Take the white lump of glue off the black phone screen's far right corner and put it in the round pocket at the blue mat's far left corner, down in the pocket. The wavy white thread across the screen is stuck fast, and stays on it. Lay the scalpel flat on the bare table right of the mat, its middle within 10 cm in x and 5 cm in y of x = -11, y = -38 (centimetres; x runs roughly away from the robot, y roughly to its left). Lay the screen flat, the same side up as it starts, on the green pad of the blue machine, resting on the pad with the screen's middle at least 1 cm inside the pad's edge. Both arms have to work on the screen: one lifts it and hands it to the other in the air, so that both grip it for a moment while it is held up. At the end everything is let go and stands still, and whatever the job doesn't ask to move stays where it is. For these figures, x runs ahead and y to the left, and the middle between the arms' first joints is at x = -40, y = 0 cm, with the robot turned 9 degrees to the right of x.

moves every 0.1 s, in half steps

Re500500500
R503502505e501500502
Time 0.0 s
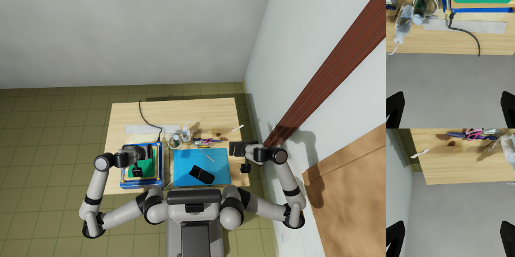C563 R557741350493583556400495494090e605740269 L436741345503582557400505498089e397741260

R506506510498504501500e501500504
R509512515495504503500e502502509
R511512519495506503500e503502511
R513514522497508503500e503502511
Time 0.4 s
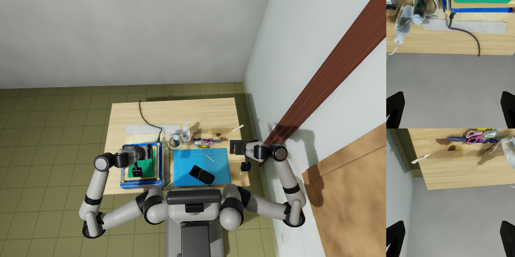C563 R559745353492585552400493497090e605740270 L436741345503582557400505498089e397741260

R514518524495508503500e503502511
R514524526493508504500e504504516
R513524528493510504500e503502519
R511524530493510504500e503504519
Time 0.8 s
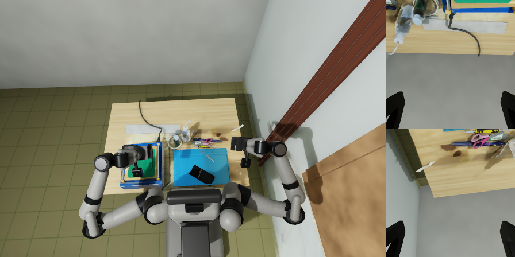C563 R562751358493588547401491504090e606741273 L436741345503582557400505498089e397741260

R511530530491508504500e505502522
R508532531491508504500e505502522
R505532530491508504500e503504521
R501534529491508504500e502504523
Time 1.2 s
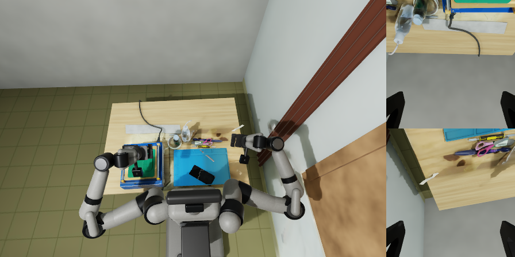C563 R563759363493592539401488510090e607741278 L436741345503582557400505498089e397741260

R499536527491508504500e502502523
R493538525491506504500e502502523
R488540524489504503500e501502527
R482536520491504504500e501500527
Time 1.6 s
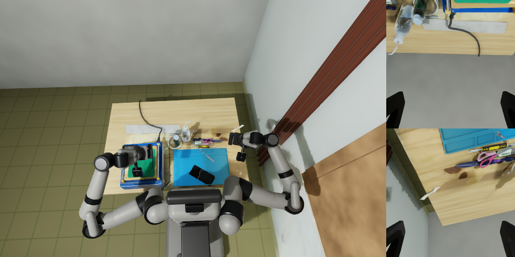C563 R562769367492595530402487515090e607742283 L436741345503582557400505498089e397741260

R480534520491504502500e499498527
R476538514489502501500e499498529
R470536511490500499500e499498529
R467530508492498500500e497496528
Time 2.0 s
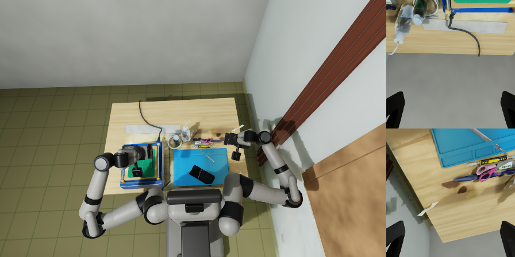C563 R557779368492598521402489517090e607742288 L436741345503582557400505498089e397741260

R464530505492496500500e497496528
R461530500492496500500e495494526
R457526497494496498500e495492526
R456524493494494498500e496492524
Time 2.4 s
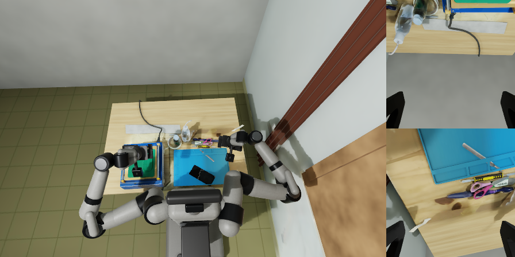C563 R550786367492599514402490516090e606741293 L436741345503582557400505498089e397741260

R455524488494492498500e494492523
R456522487495492497500e494490523
R455518482497492497500e494488521
R457514481497492497500e493488519
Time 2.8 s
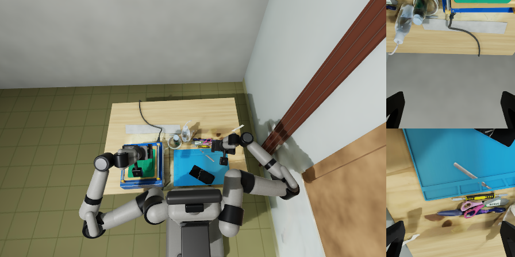C563 R541793362494600506401493510090e605740297 L436741345503582557400505498089e397741260

R460514477497492497500e493488519
R462514478499492496500e494488517
R465510476499490496500e494488517
R467508475499490498500e494488515
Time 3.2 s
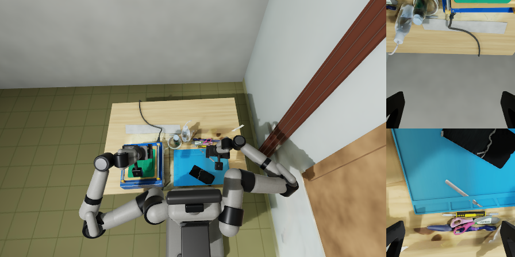C563 R533798355497600501400497503090e603737301 L436741345503582557400505498089e397741260

R473506478501492496500e495488513
R474506479501494496500e495490511
R476504479499494498500e495490511
R482504483501494498500e496490509
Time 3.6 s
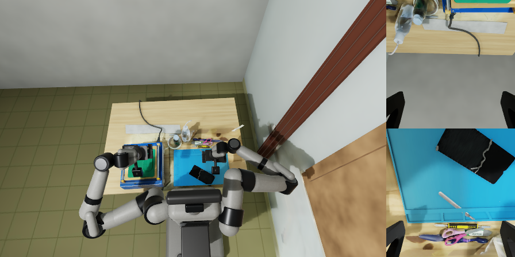C563 R529800349499600499400499498090e602736302 L436741345503582557400505498089e397741260

R487502488501494498500e496492507
R488502489e497494505
R491500494502498499500e497496505
R494498498e499496504
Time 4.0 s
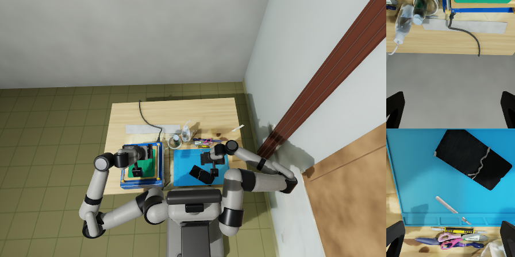C563 R527801346500600499400500496090e602735303 L436741345503582557400505498089e397741260

R496498501e499498504
R499498504
hold
hold
hold
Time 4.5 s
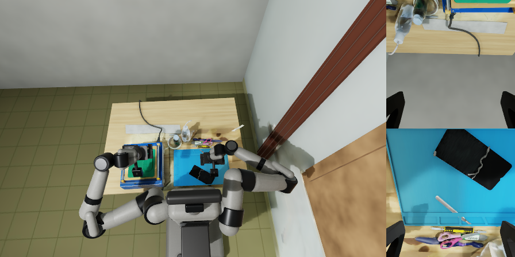C563 R527801347501600500400501496090e602734303 L436741345503582557400505498089e397741260

hold
hold
hold
R503522495500502500460
R511544490500508500460
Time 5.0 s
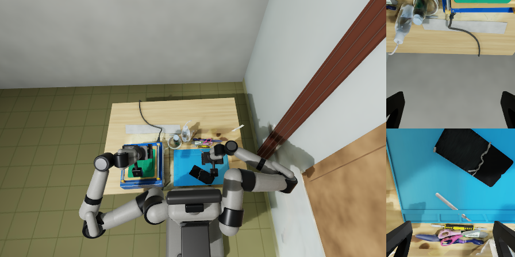C563 R527801348501600502400501496076e602734303 L436741345503582557400505498089e397741260

R515566481496512501460
R519574476496512501468e503500488
R516562479496510499483e502492494
R525558490499512496495
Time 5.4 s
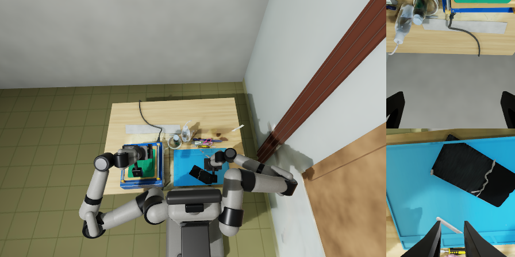C563 R528815343499600500400499503021e602737300 L436741345503582557400505498089e397741260

R522560502502514499500
R520566485498512499500
R521572474496512499500
R518566480496512499500e498510493
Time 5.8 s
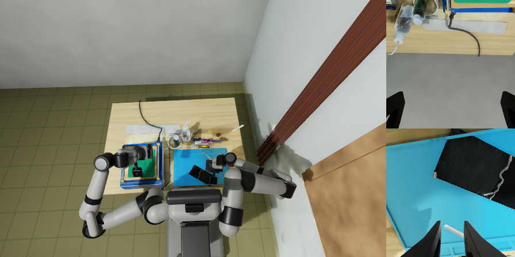C563 R531824343499600502401499510021e602740298 L436741345503582557400505498089e397741260

R520562480496512499500e497508497
R515538491499508498500
R509526504502506501500
R507530496500506500500
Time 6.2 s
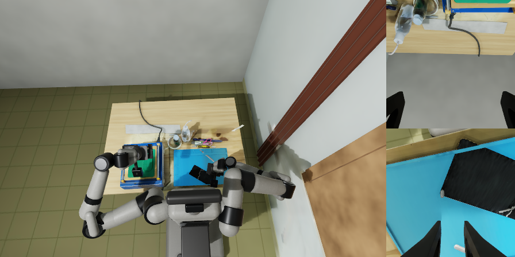C563 R534834340499600500401499517021e602741298 L436741345503582557400505498089e397741260

R512532493499506498500
R510526494498506499500
R505520495e497498505
R507520496e497496505
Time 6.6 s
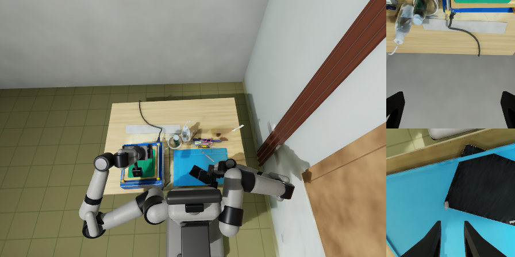C563 R535839338499600499402499520021e601743297 L436741345503582557400505498089e397741260

R509514498501502498500
R507512506
R508514502501504498500
R507514498
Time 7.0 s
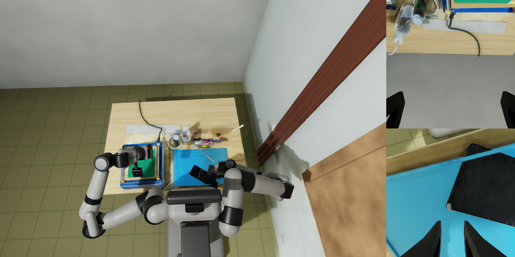C563 R536840339500600501402500521021e601743297 L436741345503582557400505498089e397741260

R505510497
R503508497
R503506497
R505506497
R505506497
R505504497
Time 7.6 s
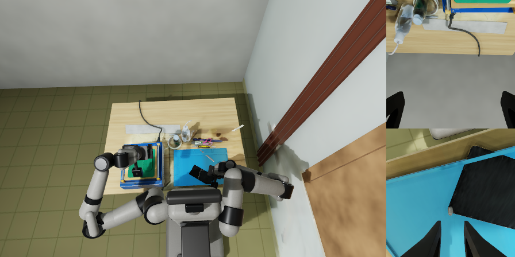C563 R536841338500600500402500522021e601744297 L436741345503582557400505498089e397741260

hold
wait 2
R502512501
R505522503
R503518503
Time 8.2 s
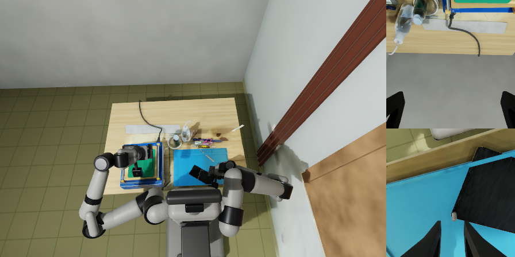C563 R537844338501600500403501523021e600745297 L436741345503582557400505498089e397741260

R499512504
R497512503
R502516501
R500512500
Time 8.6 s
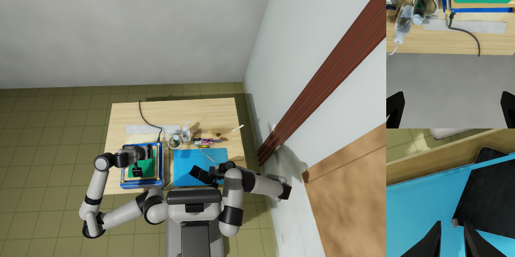C563 R537847338501600500403501523021e600747297 L436741345503582557400505498089e397741260

R499510502
R499510504
R500510500
R498508499
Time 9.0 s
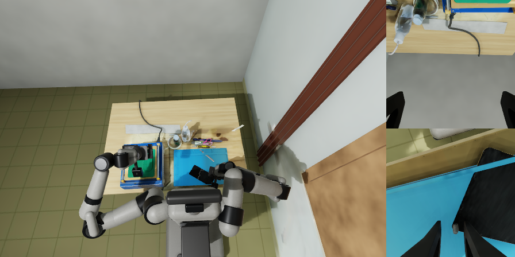C563 R537849338501600500403501523021e599748297 L436741345503582557400505498089e397741260

R498504501
hold
R503504497
R503504497
R503502497
R503502497
R503502497
R503502497
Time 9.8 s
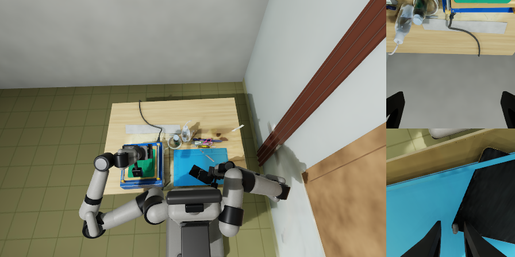C563 R537849339500600500402500522021e599749297 L436741345503582557400505498089e397741260

R503502497
R503502497
hold
R501502498499500502495
R501502498499500502495
R501502498498500499492
R501502498498500499493
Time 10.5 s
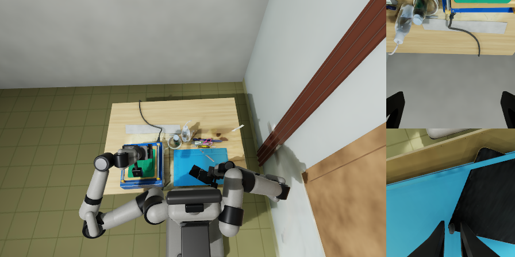C563 R536849339499600500402498522015e599749297 L436741345503582557400505498089e397741260

R501502498500500500494
R502500499500502500495
R504500499501502498495
R502500499499502498495
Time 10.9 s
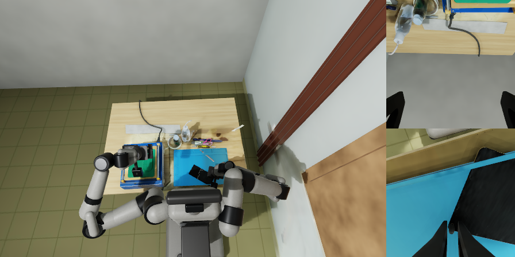C563 R536849339498600500402498521010e599749297 L436741345503582557400505498089e397741260

R502500501500502500495
R502500499500502500495
R501500498500502500495
R501500498500502500495
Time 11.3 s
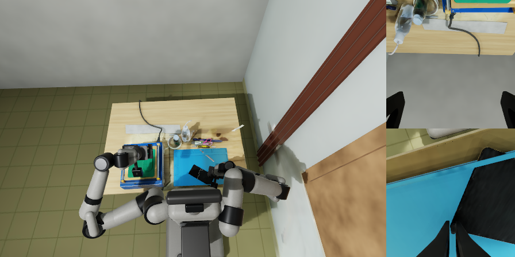C563 R536849339499600500402499521006e599749297 L436741345503582557400505498089e397741260

R501500498500502500495
R501500498500502500495
R501494498500502500506
R501486498
R498476499
R498470501
R491462502
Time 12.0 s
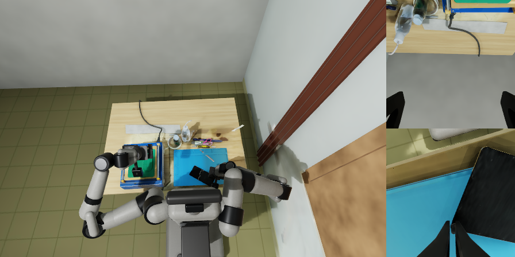C563 R537847338500600499402500522005e600747297 L436741345503582557400505498089e397741260

R494456509
R496466509
R496480507
R495490503
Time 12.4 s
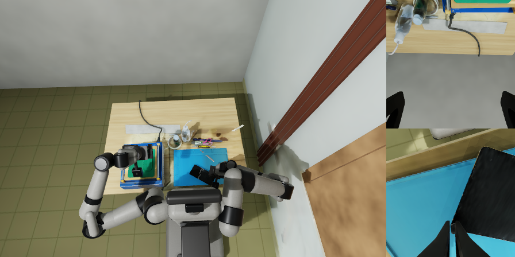C563 R537843338500600500402500522005e601744297 L436741345503582557400505498089e397741260

R493490504
R493490504
R495492505
R497496503
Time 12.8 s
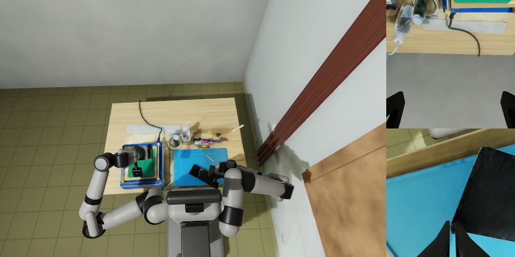C563 R537842339499600500402499522005e601744297 L436741345503582557400505498089e397741260

hold
hold
R478498515500496500500
R455496530502494501500
R433494543503492503500
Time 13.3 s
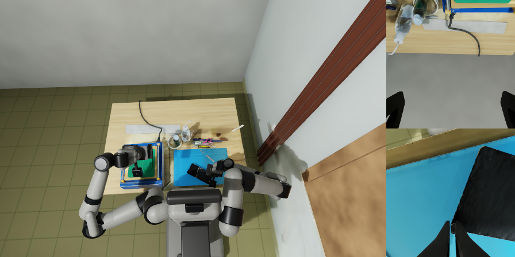C563 R532841341500600500402500520005e599747299 L436741345503582557400505498089e397741260

R433496545504492501500
R441496545506494502500
R439496546506492502500
R440498547504492499500
